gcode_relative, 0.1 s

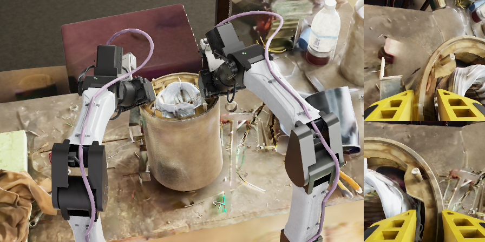R 399 -84 256, 54 18 -82, 24 -97 -5, 24. L 412 84 236, 54 -49 -69, -14 -86 50, 24. Camera -599 120 1261, 66 -9 -74, -13 -99 0

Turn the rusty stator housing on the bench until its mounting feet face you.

T1 G91 G1 X1.4 Y0.7 Z0.2 A-0.1 B-0.1 C1.2 S0.0
T2 G91 G1 X-1.9 Y0.5 Z0.1 A-0.1 B0.3 C1.4 S0.0
